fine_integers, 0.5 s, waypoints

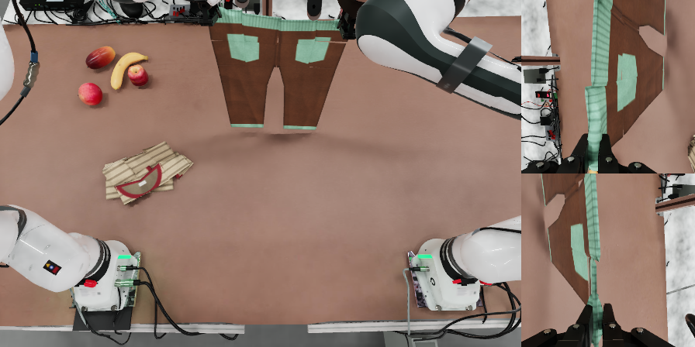R 453 -150 522, 43 -3 -90, 90 -7 43, 12. L 466 123 545, 41 -4 -91, -91 6 -41, 12. Camera -94 19 1036, 36 2 -93, 0 -100 -2
45286,-15019,52166,20453,18972,4292,1208,46618,12298,54493,-19303,20622,-4547,1195

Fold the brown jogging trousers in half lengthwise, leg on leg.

45565,-14987,52165,20396,19021,4160,3,46627,12308,54626,-19206,20593,-4598,28
